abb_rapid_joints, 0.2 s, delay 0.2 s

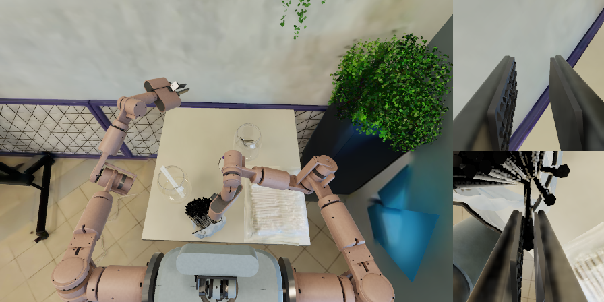R joints -10 104 21 -79 78 103 38, 284 15 197, -3 12 -99, 78 -61 -10, 5. L joints -156 -85 124 -52 -54 48 44, 826 209 352, 69 -56 -45, -72 -59 -37, 18. Camera -4 -17 1239, 49 2 -87, 3 -100 0
T_ROB_R: MoveAbsJ [-10.0,104.1,20.6,-79.2,77.5,103.3,37.9], vmax, fine, tool0;
T_ROB_R: g_MoveTo 5.4;
T_ROB_L: MoveAbsJ [-156.1,-84.6,123.9,-51.8,-53.5,48.3,43.9], vmax, fine, tool0;
T_ROB_L: g_MoveTo 18.3;

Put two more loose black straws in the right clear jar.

T_ROB_R: MoveAbsJ [-8.1,103.8,20.4,-79.2,79.5,103.2,38.4], vmax, fine, tool0;
T_ROB_R: g_MoveTo 1.7;
T_ROB_L: MoveAbsJ [-155.0,-84.5,124.4,-53.6,-52.2,48.1,42.3], vmax, fine, tool0;
